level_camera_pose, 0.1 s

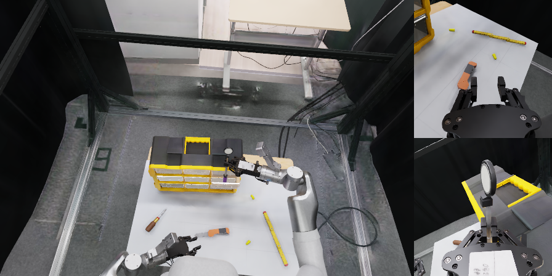R 102 985 435, -95 10 30, 32 32 89, 6. L -21 1174 160, 88 31 35, 42 -21 -88, 31. Camera 1346, 2 87 49, 100 -2 0
R526746359405510530532532589006 L495793290588531535542479412031

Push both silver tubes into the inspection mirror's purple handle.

R526746359405510530532531589000 L495793290588531535542479412030
